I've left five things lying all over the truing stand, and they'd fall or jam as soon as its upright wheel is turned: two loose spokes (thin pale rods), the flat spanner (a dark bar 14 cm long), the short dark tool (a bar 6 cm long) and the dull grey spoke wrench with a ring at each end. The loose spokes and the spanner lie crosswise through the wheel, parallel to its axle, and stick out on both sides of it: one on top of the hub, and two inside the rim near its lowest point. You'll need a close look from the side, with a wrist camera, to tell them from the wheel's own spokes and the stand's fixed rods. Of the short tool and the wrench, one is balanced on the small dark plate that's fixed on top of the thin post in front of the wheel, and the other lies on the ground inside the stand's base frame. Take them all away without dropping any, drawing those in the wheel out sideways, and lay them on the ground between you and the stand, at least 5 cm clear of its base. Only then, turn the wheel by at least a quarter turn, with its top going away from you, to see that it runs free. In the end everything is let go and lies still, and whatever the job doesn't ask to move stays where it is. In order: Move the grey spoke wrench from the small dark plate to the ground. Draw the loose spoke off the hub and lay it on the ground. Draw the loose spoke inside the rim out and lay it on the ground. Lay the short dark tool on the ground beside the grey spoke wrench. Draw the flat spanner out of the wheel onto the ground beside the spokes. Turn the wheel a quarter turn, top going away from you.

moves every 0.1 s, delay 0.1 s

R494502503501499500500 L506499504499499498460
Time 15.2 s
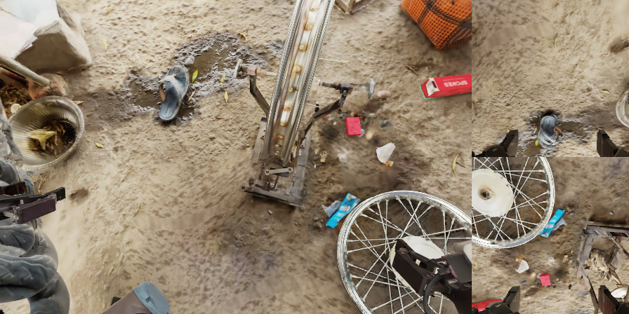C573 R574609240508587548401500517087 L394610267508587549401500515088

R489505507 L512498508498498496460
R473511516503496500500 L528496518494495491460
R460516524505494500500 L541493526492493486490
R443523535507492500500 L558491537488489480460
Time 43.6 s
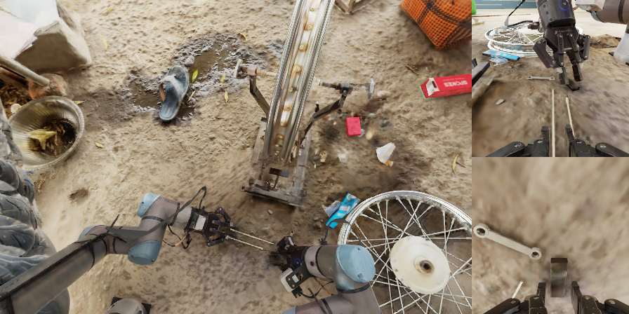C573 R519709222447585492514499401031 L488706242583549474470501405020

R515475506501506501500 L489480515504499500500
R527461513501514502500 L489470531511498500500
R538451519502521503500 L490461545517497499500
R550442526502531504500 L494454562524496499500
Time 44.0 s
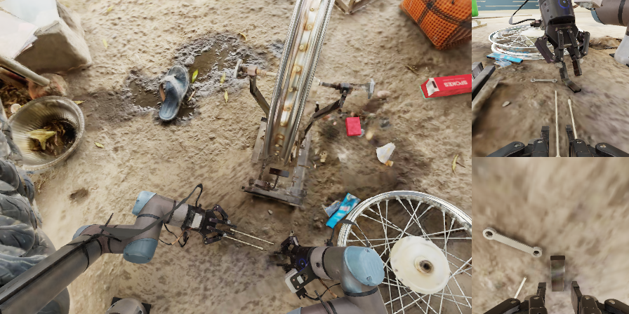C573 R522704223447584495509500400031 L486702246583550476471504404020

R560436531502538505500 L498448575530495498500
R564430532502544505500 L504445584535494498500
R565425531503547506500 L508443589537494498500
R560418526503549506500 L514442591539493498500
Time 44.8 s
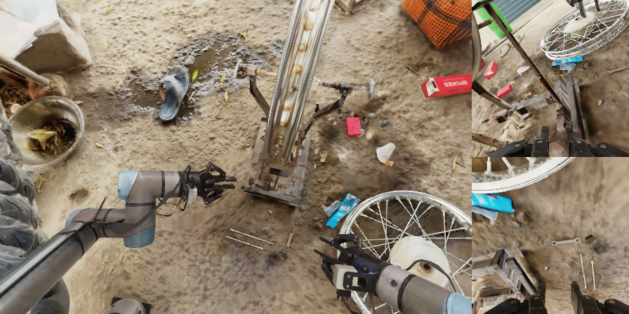C573 R548669236450579535444501417031 L488677284585551514480555419020

R522436502502531504500 L531444590539494497500
R515456501501521503500 L529447583537494497500
R509472500501513502500 L527451577534494498500
R505484500501507501500 L522461561527495498500
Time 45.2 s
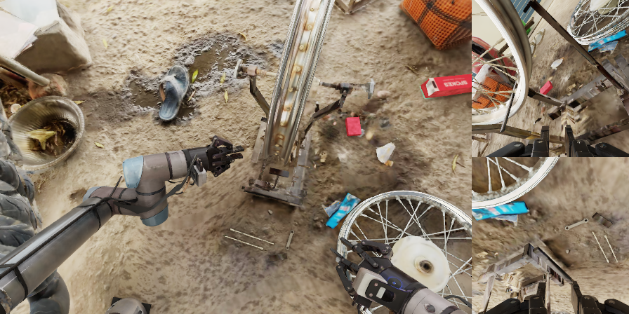C573 R554654236459577549423500436031 L495664306585542533485578439020

R503492500501504500500 L517470548521496498500
R501496500 L512481531514497499500
R501498500 L507489519509499499500
R500498501 L504494510505499500500
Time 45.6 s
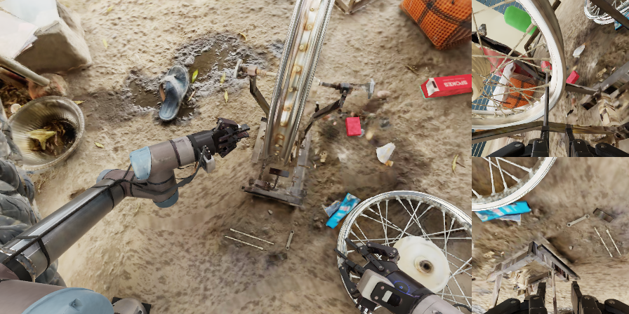C573 R555651236461577551420500439031 L499656318584533543488589455020

L502498505
L501499503
hold
hold
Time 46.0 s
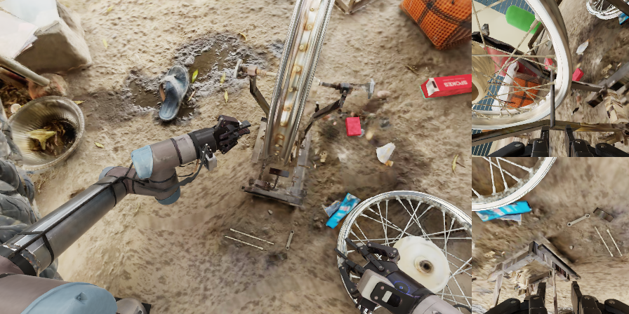C573 R555651236461577551420500440031 L500655320584532545488590458020

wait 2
L504502501501500499500
L507502501503500498500
L514504503507500497500
L520505504511500495500
L528506506516500494500
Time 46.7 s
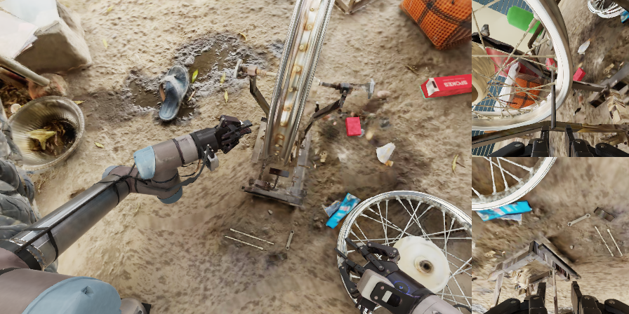C573 R555651237461577552420500440031 L502655320584529546490591460020

L534508507519500492500
L536508508519500492500
L536508508518500493500
L533507509514500494500
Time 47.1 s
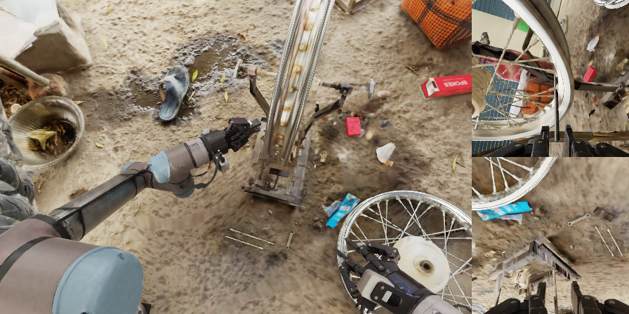C573 R555651237461577552420500440031 L509657322585518549495596474020

L529506509510500496500
L524504509506500497500
L521503509503500499500
L515502507
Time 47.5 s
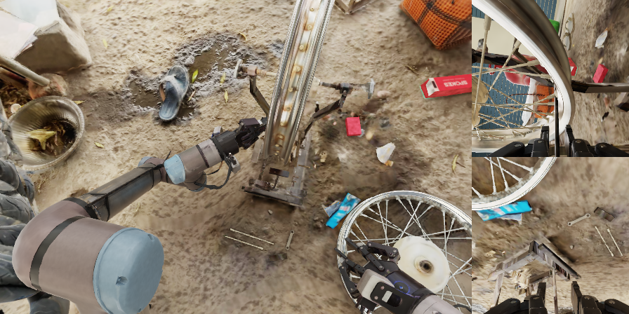C573 R555651237461577552420500440031 L516658325586510550499599483020

L511502506
L507501504500500500480
L504501502500500500480
L502501501500500500480
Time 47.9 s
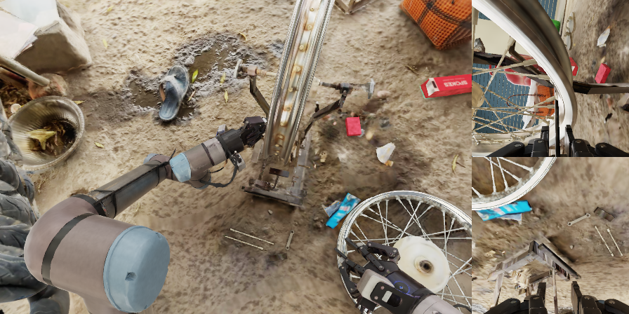C573 R555651237461576552420500440031 L519658326586509550499599484020

hold
L501501500500500500492
L500501500500500500495
L499500500500499500495
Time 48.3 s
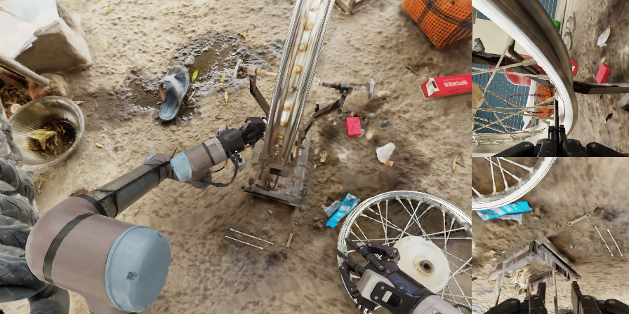C573 R555651237461576552420500440031 L520658326586509551499599484005

L498500499500498500495
L492500500500496500495
L487499500500495500495
L477498503500495500495
L468498506500495500495
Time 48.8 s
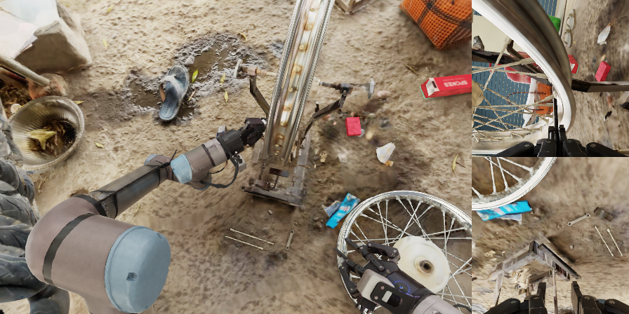C573 R555651237461577552420500440031 L518659326585509553499599484005

L459499510500497500495
L452499512
L448500514
L446500515
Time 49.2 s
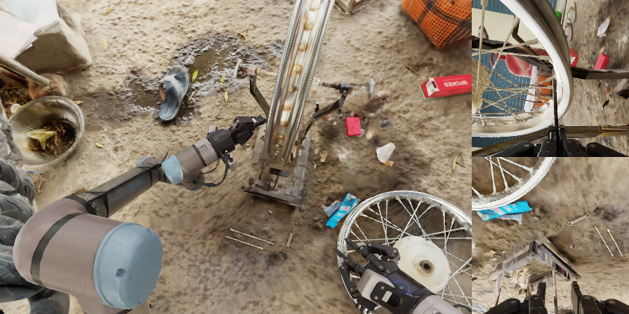C573 R555651237461577552420500440031 L510659329583509555500599484005

L449500515
L453500513
L464500510
L473499507
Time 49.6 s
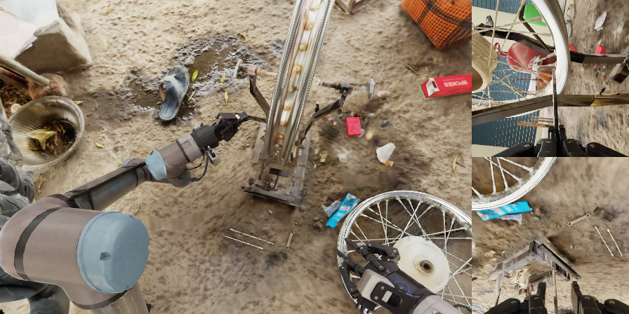C573 R555651237461577552420500440031 L498659332583509555500599484005

L483499504
L490499502
L494498501
L497498500
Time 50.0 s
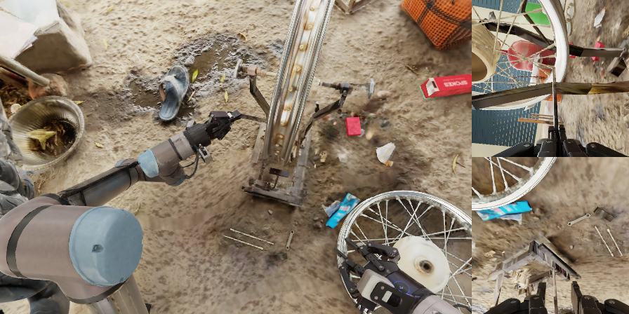C573 R555651237461577552420500440031 L493660334583509555500599484005

L498498500
hold
hold
hold
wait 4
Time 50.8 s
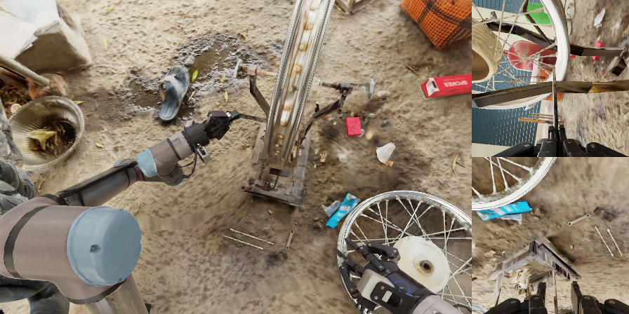C573 R555651237461577552420500440031 L492659334583509555500599484005

L498503493497499501495
L496505487493499503495
L490511470485499507495
L484515456478499511495
L478524437471499514495
L474531423466500517495
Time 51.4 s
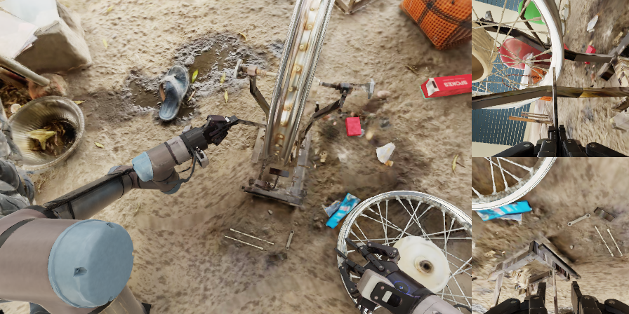C573 R555651237461577552420500440031 L490661328582519554495596474005

L473538412465500517495
L474544405465500517495
L481547403469500515495
L487549402472500514495
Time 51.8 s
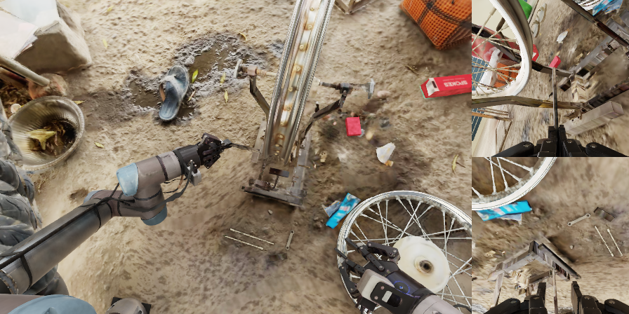C573 R555651237461577552420500440031 L484669309577544546483584448005

L500549403477500511495
L512548405480500510495
L523547406484500508495
L531546408486500507495
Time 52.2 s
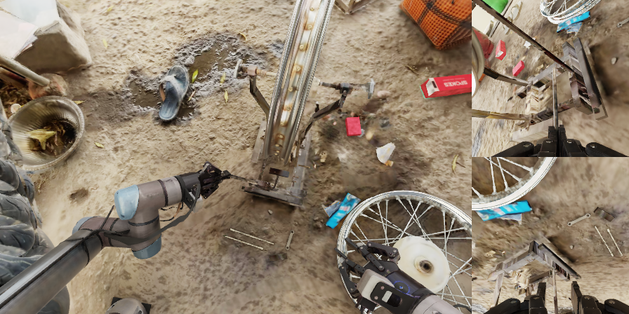C573 R555651237461577552420500440031 L483680286572560535475569432005

L534546413488500506495
L534545419490500505495
L529546434492499504495
L523546447493499503495
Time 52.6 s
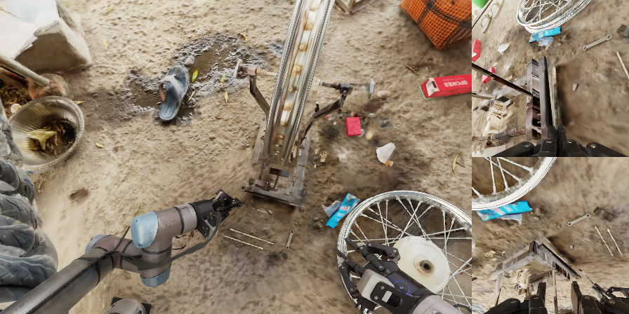C573 R555651237461577552420500440031 L491691265569567528472560425005

L515544464495499502495
L509541478497500501495
L505534488
L503527494
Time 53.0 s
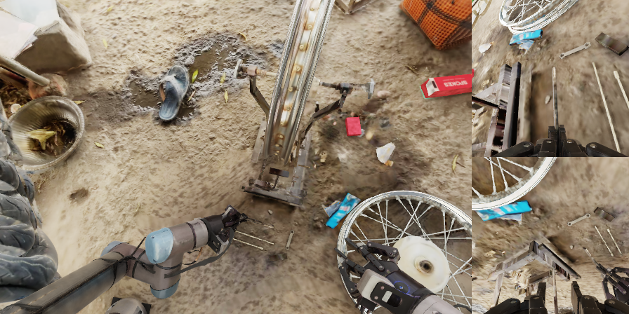C573 R555651237461577552420500440031 L496701255567570526471556423005

L501519497500500501514
L501513498500500501508
L500508499500500500508
L500505500500500500508
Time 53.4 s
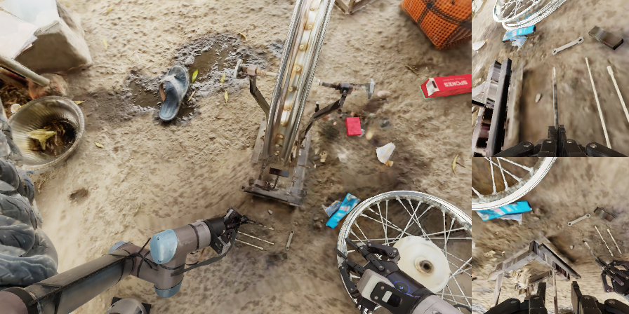C573 R555651237461577552420500440031 L496706254567570525471556423009

L500503500
L500502500
hold
hold
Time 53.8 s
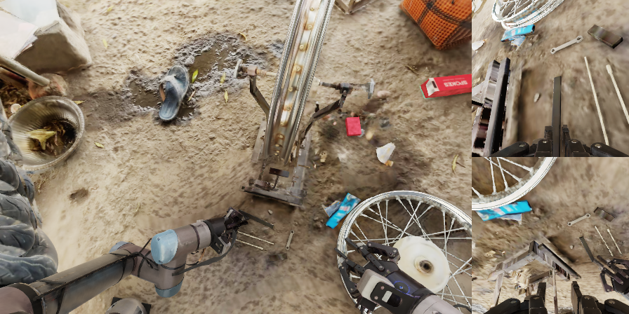C573 R555651237461577552420500440031 L496707254567570525471556423013

hold
L498498499
L496495499
L492484500503501501500
L488473502506502502500
L483456508516506503500
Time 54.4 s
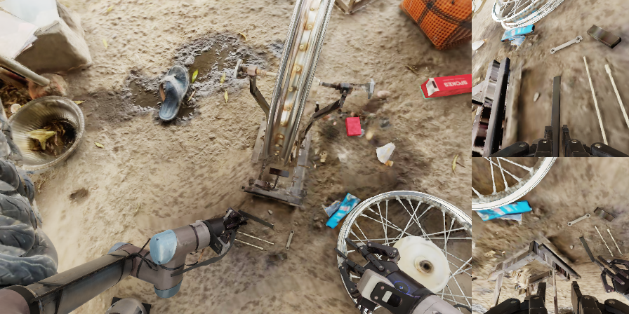C573 R555651237461577552420500440031 L495706254567570526470556423013

L479442514524509505500
L476428523536513507500
L474418530544516509500
L475411535551518511487
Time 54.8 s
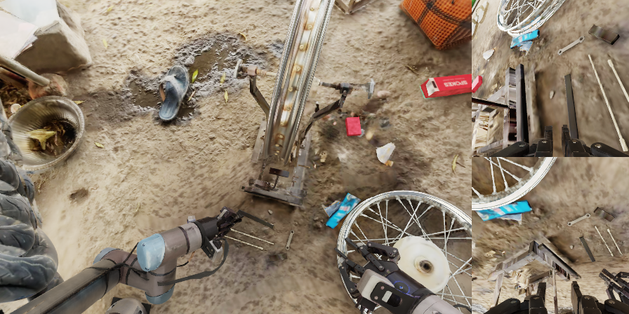C573 R555651237461577552420500440031 L491693257567567533464568436013

L477406538555519512487
L485403538557519512487
L492401538558520512490
L502400537558520512500
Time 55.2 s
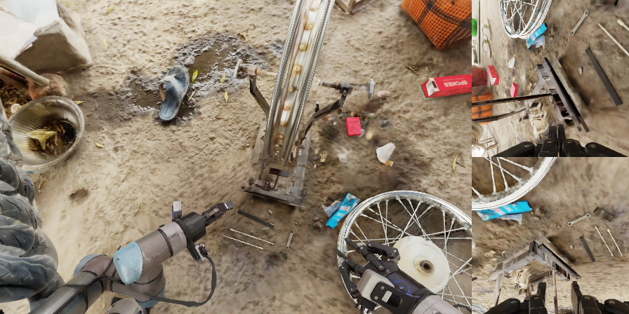C573 R555651237461577552420500440031 L486672266568555550450583477002

L511399536558520512500
L517399535558520512500
L521398535558520512500
L523399534559520512500
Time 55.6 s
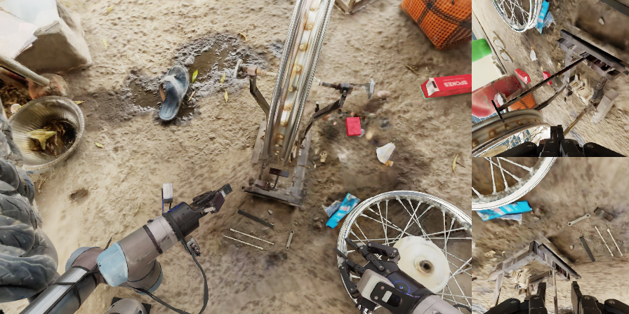C573 R555651237461577552420500440031 L487648275573535559442577526000

L524400534558520512500
L524400533558520512500
L525401533557520512500
L526407530552518511500
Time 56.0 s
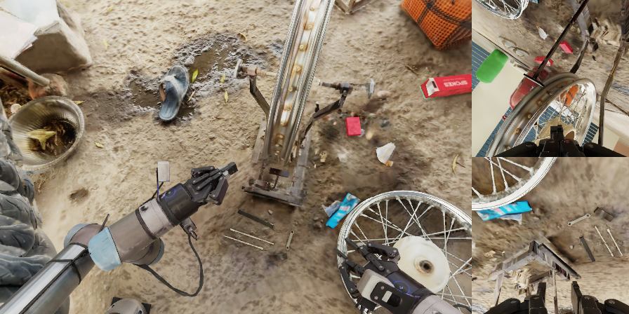C573 R555651237461577552420500440031 L493624283580514558444548567000

L528412527546516510500
L529424521535512507500
L530433517525509505500
L529445512516506503500
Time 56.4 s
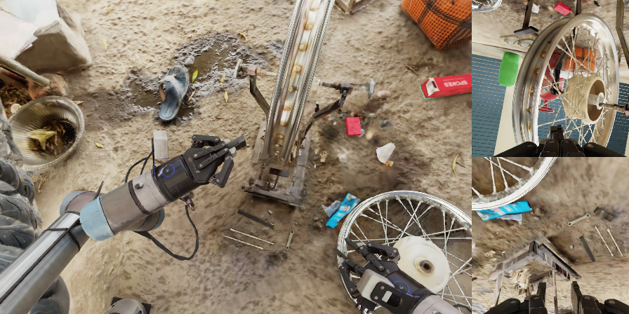C573 R555651237461577552420500440031 L499604290587500549452514586000

L527454510509503502500
L523464508505502501500
L519470507
L514478506
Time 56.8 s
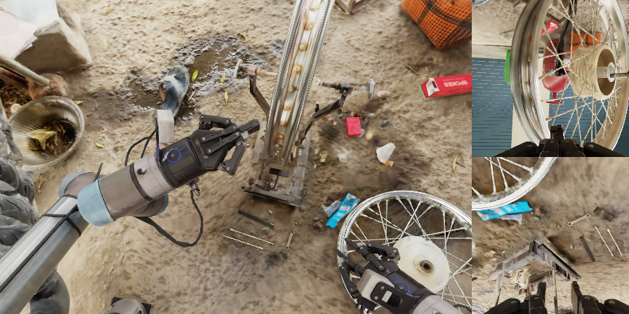C573 R555651237461577552420500440031 L506592293589497545455504589000

L511484504
L507489503
L505493502
L503496501
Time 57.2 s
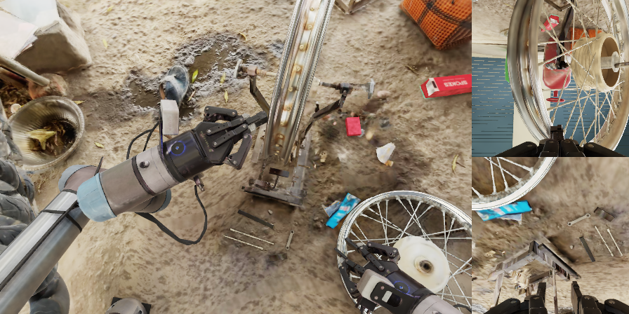C573 R555651237461577552420500440031 L508588294589496545455503589000

L502497500
L502498499
L502498499
L502499499
L502499499
L501499498
L501499498
L502496500
L503494501
L504488505
L506483509
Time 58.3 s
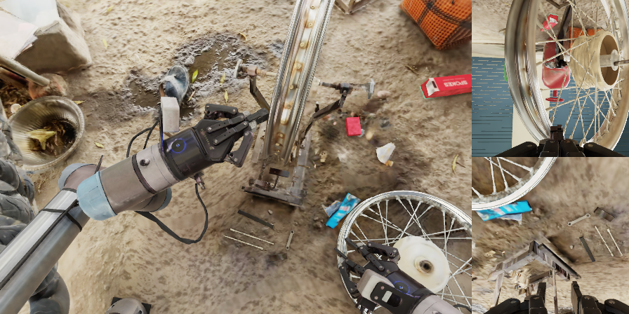C573 R555651237461577552420500440031 L509587295589497545455503589000

L508475517
L510469523
L513464532
L515460539
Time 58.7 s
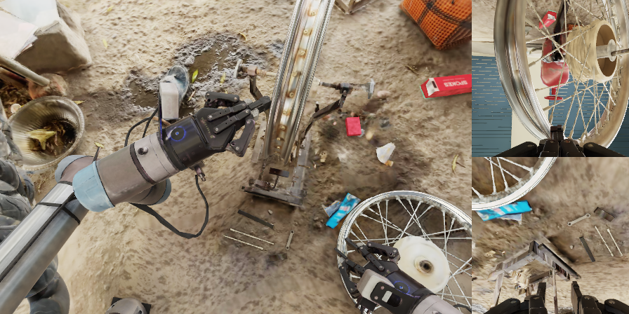C573 R555651237461577552420500440031 L510582299589496546454503589000

L517459547
L519459553
L521463558
L522467562
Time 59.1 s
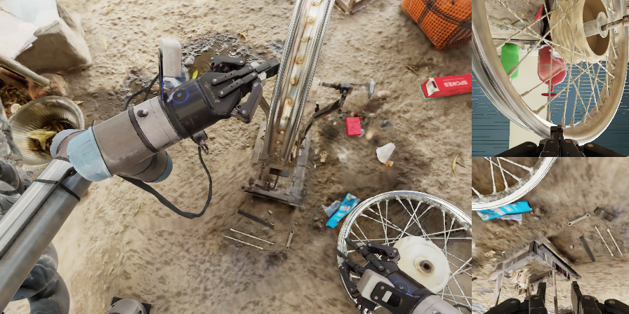C573 R555651237461577552420500440031 L513573310589496546454503589000

L523474564499500500500
L524479566
L525486567498500501500
L526492568497501501500
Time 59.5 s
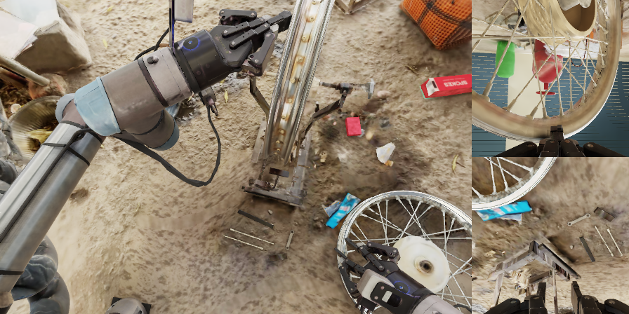C573 R555651237461577552420500440031 L518567326589497546454504589000

L526500568496501501500
L526506568495501502500
L526513566494501502500
L526519565494501502500
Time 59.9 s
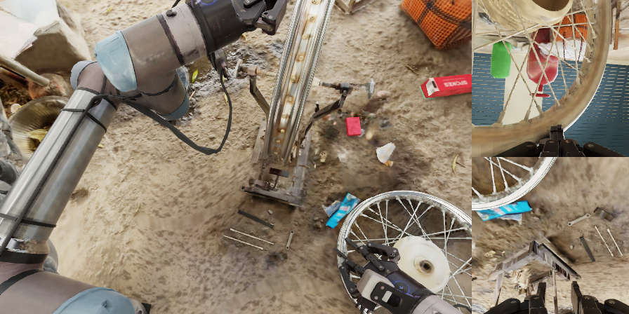C573 R555651237461577552420500440031 L523566343589499546454506589000

L526527563493501502500
L525532561492501503500
L522538556492501503500
L520541553492501503500
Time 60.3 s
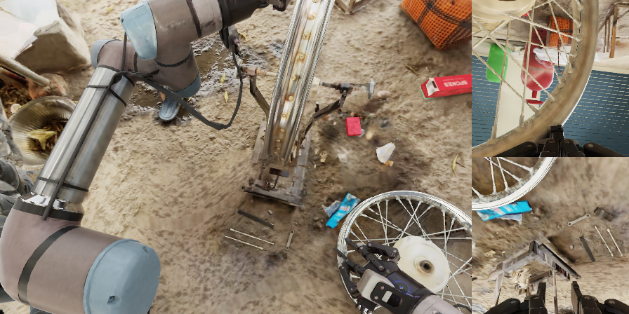C573 R555651237461577552420500440031 L529572360589504545455511588000

L509536546493501502500
L500531541493501502500
L486516532495500501540
L473504525497500501540
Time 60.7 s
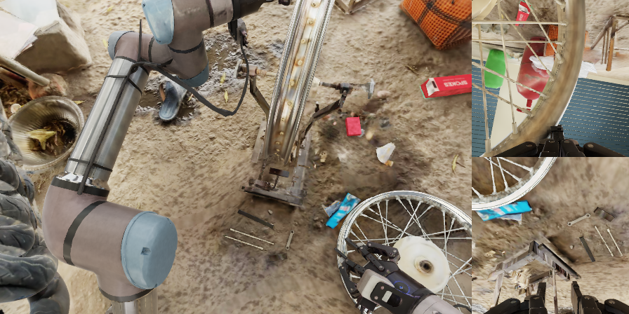C573 R555651237461577552420500440031 L532581371589508544455515588000

L471493516498500501540
L470487509499500501540
L477487505499500500528
L484487501500500500513
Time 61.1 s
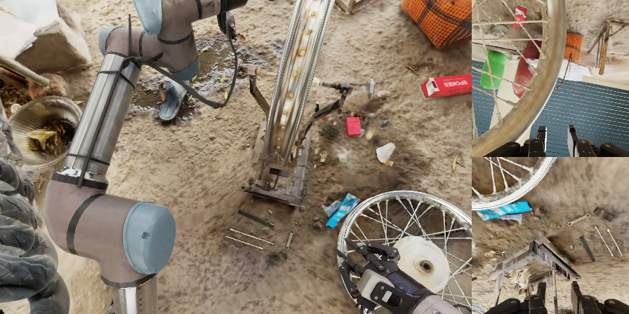C573 R555651237461577552420500440031 L525582376589510544455517588034

L490488499
L495492499
L497494499
L499495498
